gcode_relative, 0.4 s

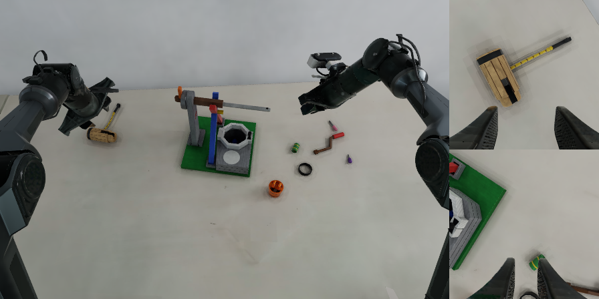R 499 -214 147, 26 39 -88, 35 -89 -29, 20. L 523 328 127, 40 7 -91, 72 -64 27, 48. Camera -2 27 714, 56 -3 -83, -5 -100 0

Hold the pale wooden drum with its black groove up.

T1 G91 G1 X-4.8 Y-40.4 Z-32.0 A-7.2 B7.4 C-14.0 S20.7
T2 G91 G1 X-1.8 Y24.9 Z-20.6 A-12.7 B5.9 C6.6 S48.4
